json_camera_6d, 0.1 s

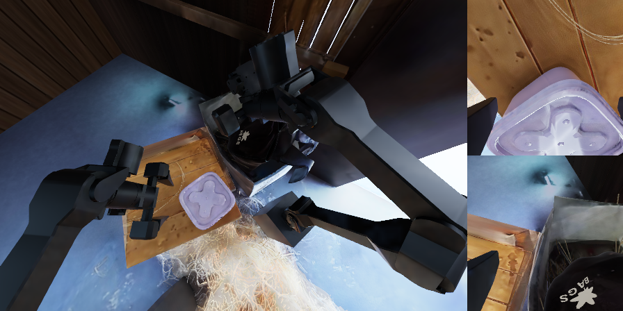R 6 -138 410, -48 -29 83, 78 -57 25, 86. L -198 135 451, 22 35 91, 1 -93 36, 86. Camera 596, 1 -41 -91
{"right": {"position": [0.006, -0.138, 0.410], "rotation": [-0.398, -0.772, -0.495, 0.784, -0.567, 0.254], "gripper": 0.086}, "left": {"position": [-0.198, 0.135, 0.451], "rotation": [-0.976, 0.067, 0.207, 0.013, -0.933, 0.360], "gripper": 0.086}}

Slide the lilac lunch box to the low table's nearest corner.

{"right": {"position": [0.006, -0.138, 0.410], "rotation": [-0.398, -0.772, -0.495, 0.784, -0.567, 0.254], "gripper": 0.086}, "left": {"position": [-0.207, 0.135, 0.403], "rotation": [-0.969, 0.076, 0.236, -0.001, -0.953, 0.303], "gripper": 0.086}}
